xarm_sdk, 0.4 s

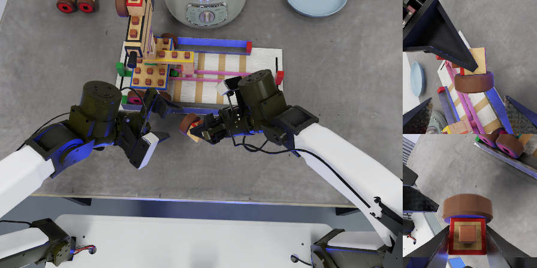R 253 -8 145, 7 79 -60, 53 -54 -65, 31. L 256 48 177, 36 -71 -61, -49 42 -77, 70. Camera -2 -28 795, 35 2 -94, 3 -100 -1
right.set_servo_cartesian([253.3, -8.4, 145.4, -133.0, -27.5, 18.2])
right.set_gripper_position(299)
left.set_servo_cartesian([255.6, 48.3, 176.9, -128.4, -11.4, -144.5])
left.set_gripper_position(678)

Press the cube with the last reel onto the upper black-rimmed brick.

right.set_servo_cartesian([256.6, -7.2, 150.8, -132.5, -29.2, 18.0])
right.set_gripper_position(0)
left.set_servo_cartesian([254.5, 47.8, 177.2, -128.3, -11.6, -144.8])
left.set_gripper_position(675)
